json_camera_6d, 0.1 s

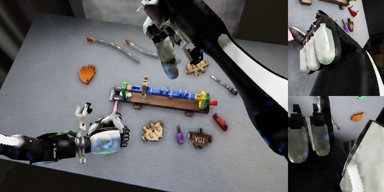R 69 -87 606, -10 82 56, 7 57 -82, 89, tips 35 133 69, 38 18 82, 24 77 -1, 40 74 -13, 55 71 -26. L -105 83 771, 11 -26 96, 99 15 -8, 13, tips 21 -90 81, 23 -53 86, 15 -74 14, 32 -73 3, 49 -72 -7. Camera 750, 0 -40 -92
{"right": {"position": [0.069, -0.087, 0.606], "rotation": [0.993, 0.042, 0.110, 0.067, 0.569, -0.820], "gripper": 0.089, "thumb": [0.035, 0.133, 0.069], "index": [0.038, 0.018, 0.082], "middle": [0.024, 0.077, -0.001], "ring": [0.040, 0.074, -0.013], "little": [0.055, 0.071, -0.026]}, "left": {"position": [-0.105, 0.083, 0.771], "rotation": [0.120, -0.954, -0.275, 0.986, 0.146, -0.078], "gripper": 0.013, "thumb": [0.021, -0.090, 0.081], "index": [0.023, -0.053, 0.086], "middle": [0.015, -0.074, 0.014], "ring": [0.032, -0.073, 0.003], "little": [0.049, -0.072, -0.007]}}

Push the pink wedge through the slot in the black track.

{"right": {"position": [0.069, -0.087, 0.606], "rotation": [0.993, 0.040, 0.110, 0.068, 0.568, -0.820], "gripper": 0.094, "thumb": [0.035, 0.132, 0.069], "index": [0.038, 0.019, 0.082], "middle": [0.024, 0.077, -0.001], "ring": [0.040, 0.074, -0.013], "little": [0.055, 0.071, -0.026]}, "left": {"position": [-0.106, 0.083, 0.773], "rotation": [0.123, -0.955, -0.271, 0.987, 0.147, -0.070], "gripper": 0.000, "thumb": [0.021, -0.090, 0.081], "index": [0.023, -0.053, 0.086], "middle": [0.015, -0.074, 0.013], "ring": [0.032, -0.073, 0.003], "little": [0.049, -0.072, -0.007]}}
